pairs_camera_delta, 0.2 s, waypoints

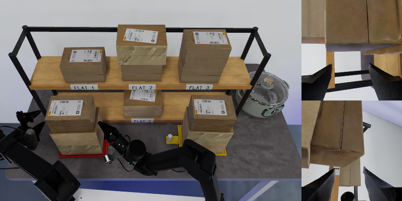R -194 95 955, -71 -68 15, 3 -25 -97, 48. L -445 70 968, 37 -54 75, -3 80 60, 59. Camera 1084, 2 -61 -79

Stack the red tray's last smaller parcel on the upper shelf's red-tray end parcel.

R: position x=-1 y=+8 z=-3 rotation rx=+1.0 ry=+0.0 rz=-0.5 grip=+1 | L: position x=+4 y=+7 z=-2 rotation rx=+0.5 ry=+0.4 rz=-0.2 grip=+1
